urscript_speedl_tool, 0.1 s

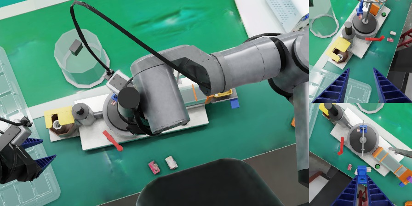R -14 880 175, -14 99 9, 61 1 79, 19. L -264 927 100, 54 77 35, 69 -17 -71, 52. Camera 1119, 0 97 23, 100 0 0

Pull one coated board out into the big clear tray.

speedl(in_tool([0.055, 0.021, 0.010, 1.02, 0.45, -0.29]), a=5) # right
rq_move(255) # right
speedl(in_tool([0.046, 0.111, 0.075, -0.46, 0.03, 0.02]), a=5) # left
rq_move(126) # left
